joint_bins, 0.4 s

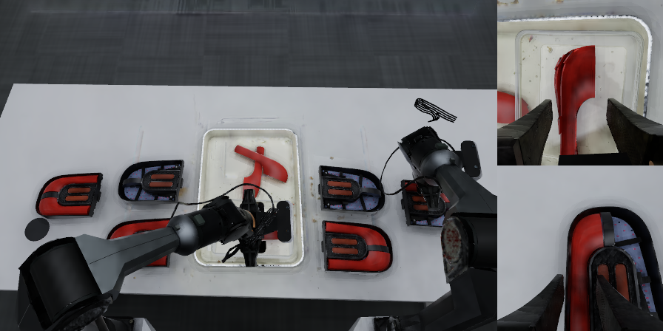R joints -5 102 -60 -35 54 112, 319 -417 89, 2 -49 -87, -100 6 -6, 31. L joints -53 99 -58 1 33 32, 217 -15 73, 19 -26 -95, -98 -1 -19, 54. Camera 1 -2 856, 43 1 -90, 0 -100 -2

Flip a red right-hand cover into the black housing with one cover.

128 128 128 128 128 128 81 128 128 128 128 128 127 141
